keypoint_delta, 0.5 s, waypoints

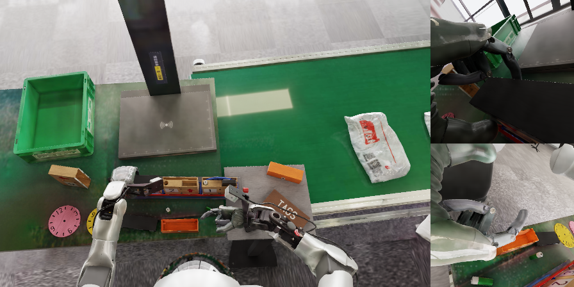R -13 1090 214, -71 -25 -66, -69 45 57, 71, tips 22 101 125, 22 183 122, 2 108 56, -15 114 66, -36 110 60. L -322 1178 394, 1 100 1, 0 1 -100, 52, tips 21 -105 128, 23 -169 128, 2 -109 60, -15 -115 69, -37 -114 64. Camera 1300, -1 90 43, 100 1 0

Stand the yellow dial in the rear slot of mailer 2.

R500500500503498498497502503t500500500i500500500 L500501500500500476502500524t500503501i500485498
